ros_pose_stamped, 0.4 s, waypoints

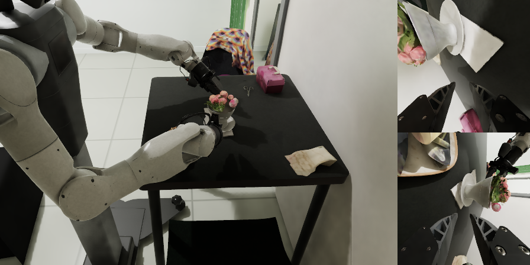R 496 83 70, 39 75 -53, 21 49 84, 30. L 532 360 70, 67 -48 -57, -26 57 -78, 31. Camera 372 -695 721, 4 77 -63, 100 -5 1
right_pose: {position: {x: 0.4957, y: 0.0835, z: 0.0700}, orientation: {x: 0.192, y: 0.855, z: 0.467, w: 0.122}}
right_gripper: {position: 0.0296}
left_pose: {position: {x: 0.5322, y: 0.3601, z: 0.0704}, orientation: {x: -0.276, y: 0.842, z: -0.374, w: 0.273}}
left_gripper: {position: 0.0307}

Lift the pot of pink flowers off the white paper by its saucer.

right_pose: {position: {x: 0.4993, y: 0.1116, z: 0.0634}, orientation: {x: 0.054, y: 0.890, z: 0.433, w: 0.131}}
right_gripper: {position: 0.0294}
left_pose: {position: {x: 0.4961, y: 0.3401, z: 0.0579}, orientation: {x: -0.148, y: 0.886, z: -0.401, w: 0.182}}
left_gripper: {position: 0.0299}
